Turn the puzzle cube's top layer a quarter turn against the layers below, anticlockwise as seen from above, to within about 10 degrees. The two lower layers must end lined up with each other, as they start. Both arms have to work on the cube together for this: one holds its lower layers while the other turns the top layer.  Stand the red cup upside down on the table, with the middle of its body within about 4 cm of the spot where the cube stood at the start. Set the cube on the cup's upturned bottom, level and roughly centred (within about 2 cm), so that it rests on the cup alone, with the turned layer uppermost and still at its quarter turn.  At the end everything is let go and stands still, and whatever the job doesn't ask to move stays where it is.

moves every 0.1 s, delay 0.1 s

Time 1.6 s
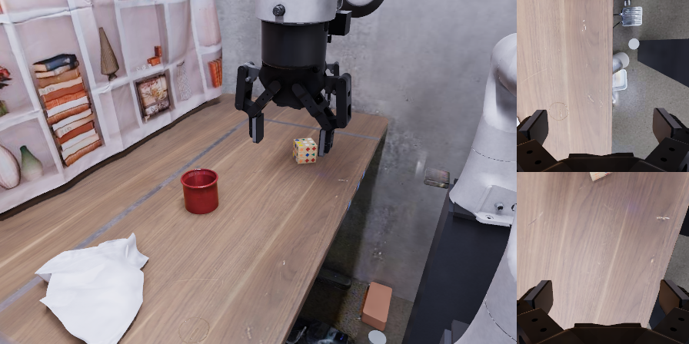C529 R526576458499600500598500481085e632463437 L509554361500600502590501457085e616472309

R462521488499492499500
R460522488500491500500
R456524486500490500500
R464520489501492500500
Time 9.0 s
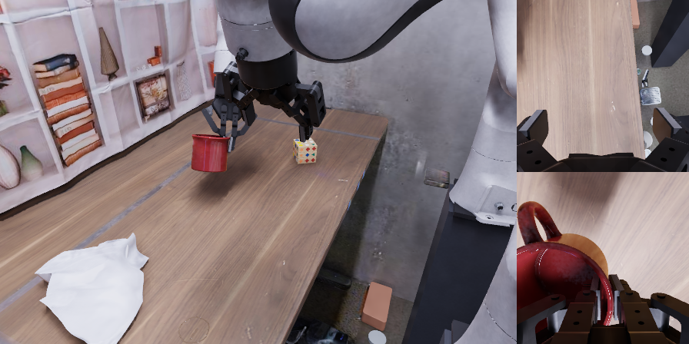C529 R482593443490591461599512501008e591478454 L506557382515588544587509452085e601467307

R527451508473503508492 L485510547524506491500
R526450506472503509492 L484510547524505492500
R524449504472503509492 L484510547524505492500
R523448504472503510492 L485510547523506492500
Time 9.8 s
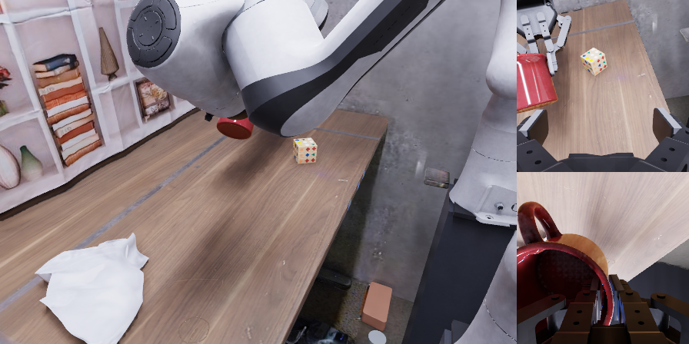C529 R498575451475559423597514480008e605472459 L501559407533551579586519452085e575464320

R520446509472505512492 L483512547524506493500
R519445510472505513492 L483513547524506493500
R519445511473506513492 L483514547524506493500
R519445511473506514492 L484514546524507493500
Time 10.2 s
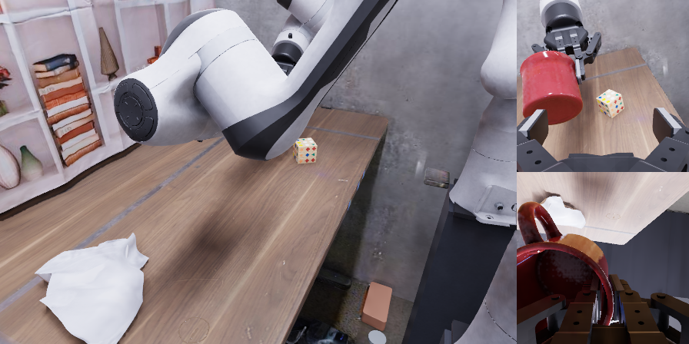C529 R506566454468536413595512470008e609471462 L498560420540527588585524454085e561467335

R519444512473506514492 L483514546524507493500
R516447511476506514492 L483514545525506492500
R512452510480505513492 L483514542524506492500
R506460507487504512492 L486513530519505494500
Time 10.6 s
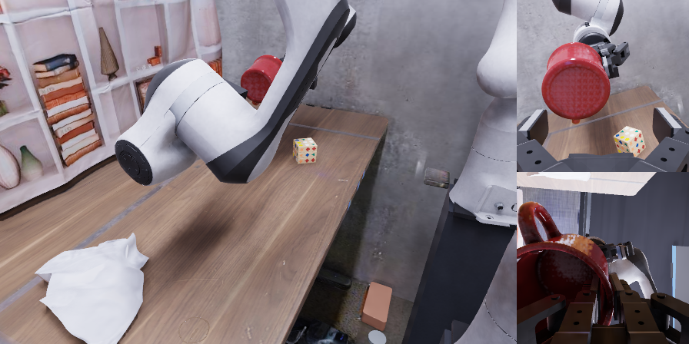C529 R513557458460512409592507461008e611471465 L496562433546502589585529456085e547476350

R500467504492502511492 L487511526517504495500
R497471501496501510492 L487507522515503496500
R495472501497500509492 L488503520515503496500
R495473501497500509492 L490503518513503497500
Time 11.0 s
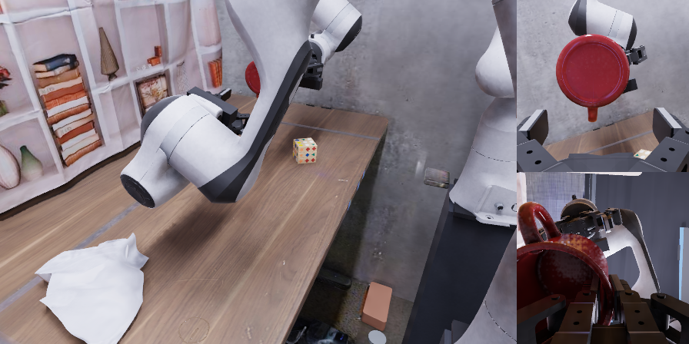C529 R515555459458505409591506458008e612471465 L494565441548486587585531458085e538486359

R495473501498501509492 L491503513511502498500
R496477502499501508492 L492504511509502498500
R497484503500500506492 L493503509509502498500
R498491502500500503492 L493502509509502497500
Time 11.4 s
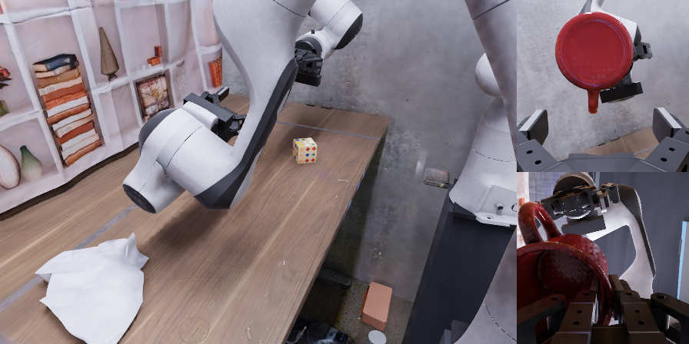C529 R514550459457500410590510457008e613471465 L492565446549478584585533459085e533491362

R498497501 L493503510509501497500
R498501500 L493503510509501497500
R499503500 L494503507507501498500
R499503500 L495503504505501499500
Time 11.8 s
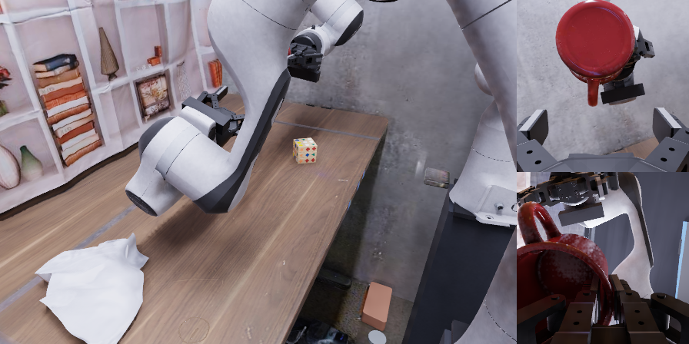C529 R514547459457500410590513457008e614470464 L491565448550472582585533460085e531495363

R499503501 L495502502504501499500
R499503501 L496501500504500499500
R499503501 L496500500504500499500
R499503501 L497500500503500499500
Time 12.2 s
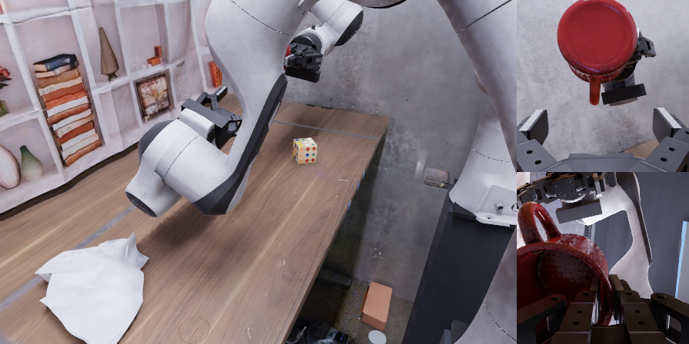C529 R514547459457500410590512457008e614470464 L491566449550470581585533460085e530496364

R499502501 L497501500
L498502500
hold
hold
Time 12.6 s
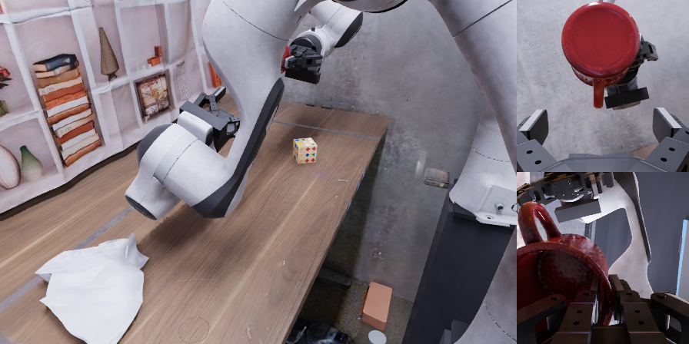C529 R514548459457499410590512457008e613471465 L490566449550468581585534460085e529498364

hold
hold
hold
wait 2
L506494511501500502481
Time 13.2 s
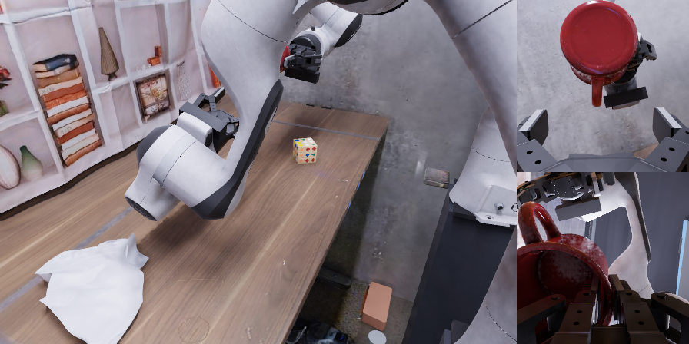C529 R513548459457499410590512457008e613471465 L490566449550468580585534460085e528498364

L511490522502500504481
L517486533502500505485
L521485540501500505495
L520487537499499504500
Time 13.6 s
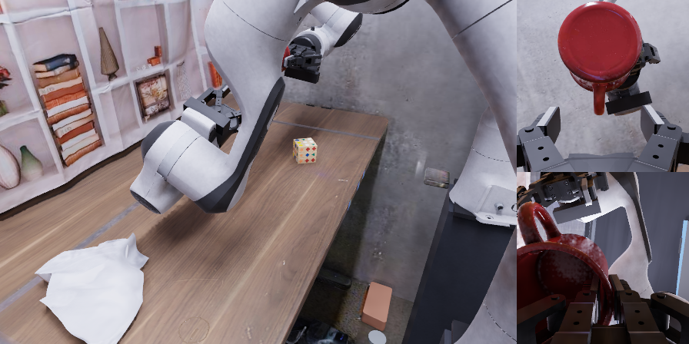C529 R513548459457499410590512457008e613471465 L492564454551466579584537461066e529498365

L518490530498499503500
L511495518497499502500
L505498508496498502500
L501501503496498502460
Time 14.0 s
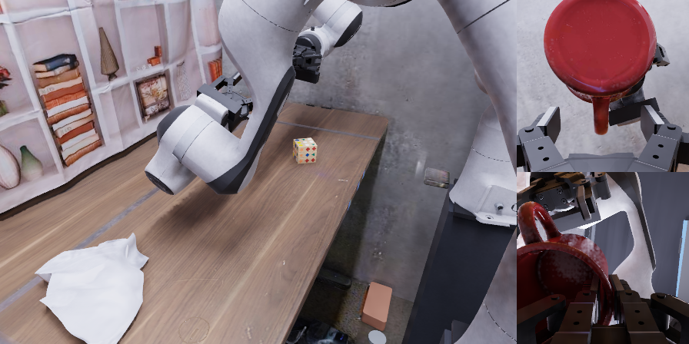C529 R513548459457499410590512457008e613471465 L497560462553466578583539461066e532497367

L500501502496498501460
L501501501497498501460
L501501501497498501460
L502500501497498501460
